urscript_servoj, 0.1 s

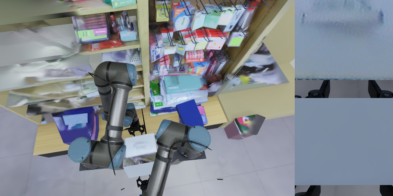R joints 67 -204 -65 -63 65 168, -110 21 240, 91 6 -40, 7 -100 -1, 87. L joints -104 -162 -127 -12 76 165, 179 40 496, -55 -11 -82, -10 99 -7, 60. Camera -154 -39 1804, 47 -2 -88, -9 -100 -2
servoj([1.1763, -3.5667, -1.1377, -1.0947, 1.1388, 2.9355]) # right
rq_move(1) # right
servoj([-1.8145, -2.8210, -2.2122, -0.2077, 1.3185, 2.8776]) # left
rq_move(80) # left

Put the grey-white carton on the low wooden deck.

servoj([1.1645, -3.5565, -1.1571, -1.0898, 1.1249, 2.9241]) # right
servoj([-1.8078, -2.7974, -2.2444, -0.1878, 1.3256, 2.8823]) # left
rq_move(82) # left
